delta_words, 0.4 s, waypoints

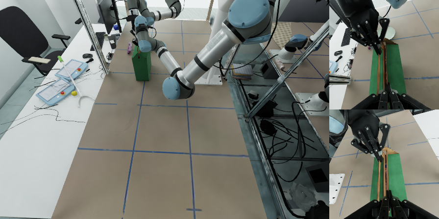R -212 683 1196, 15 85 -51, -98 21 5, 3. L -190 679 1082, -16 85 51, 98 21 -6, 4. Camera 996, 1 83 57, 100 -1 0

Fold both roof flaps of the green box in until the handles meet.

R right 1 down 5 near 1 ccw 1 tipright 1 close 3 L right 1 down 8 tipaway 0 close 4
